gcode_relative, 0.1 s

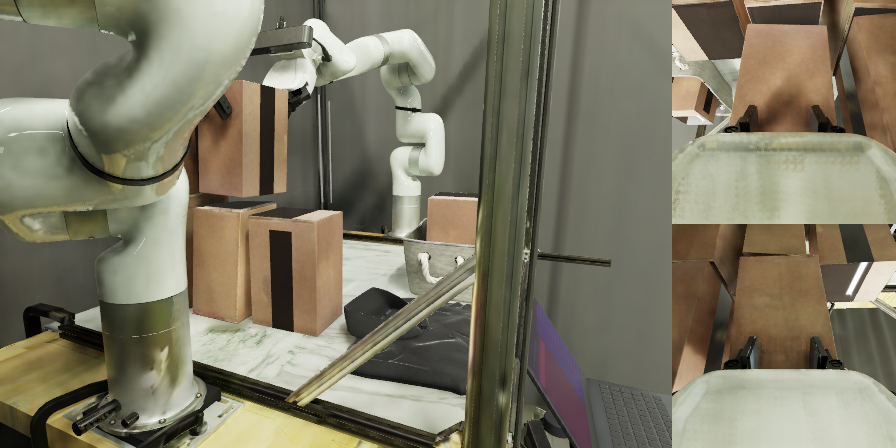R 118 99 390, 2 67 -74, -100 3 0, 51. L 125 265 391, -2 -68 -74, 100 -4 0, 51. Camera -413 853 330, 44 -88 -19, -90 -44 0

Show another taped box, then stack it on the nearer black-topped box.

T1 G91 G1 X1.9 Y2.6 Z-0.8 A0.0 B0.0 C0.0 S50.1
T2 G91 G1 X1.3 Y3.0 Z-1.1 A0.0 B0.0 C0.0 S49.6
